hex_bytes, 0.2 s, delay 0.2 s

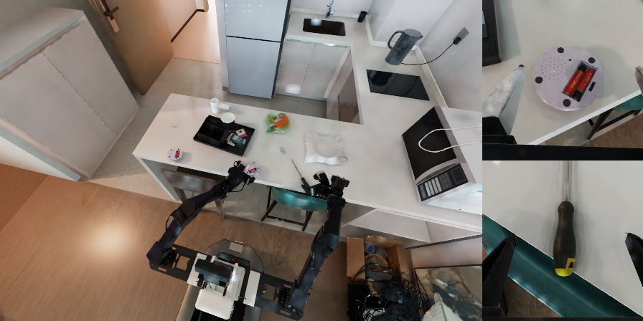R 389 958 444, -27 64 72, 94 1 35, 101. L 49 936 521, 58 34 74, 78 0 -62, 101. Camera 1023, 0 85 53, 100 0 0

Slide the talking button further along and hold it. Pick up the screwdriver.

8008008008008008000007FD7F481F800800800000
